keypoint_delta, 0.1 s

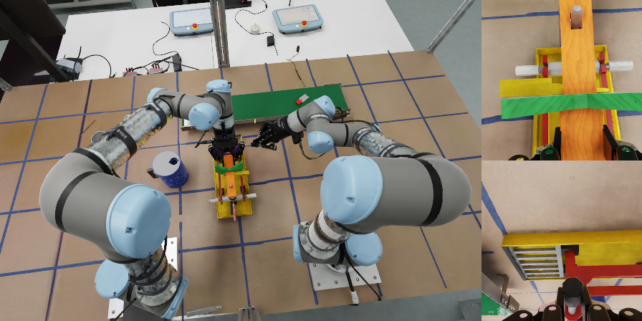R 48 892 493, -72 69 -8, 10 0 -99, 18. L -65 871 387, 6 86 -50, -99 0 -11, 39. Camera 1019, -2 91 42, 100 2 0

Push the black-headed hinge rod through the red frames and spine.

R490501499502500482499500517 L500500500538500504461500496
